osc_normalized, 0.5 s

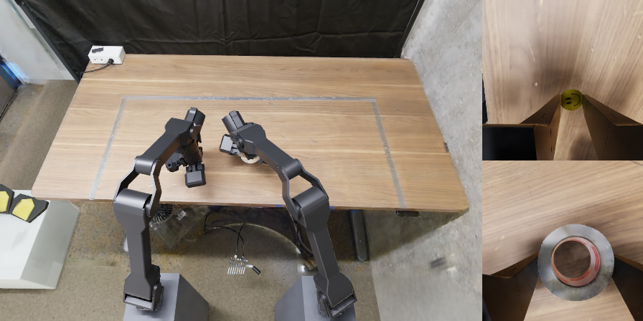R 467 -25 43, 41 -8 -91, -27 -96 -4, 62. L 402 150 47, 8 -7 -99, 98 18 7, 18. Camera -92 -12 917, 52 2 -86, 2 -100 -1

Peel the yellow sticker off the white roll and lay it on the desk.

[0.001, -0.012, -0.046, -0.065, 0.012, 0.024, 0.50, 0.003, 0.051, -0.052, 0.078, 0.105, 0.001, 0.87]
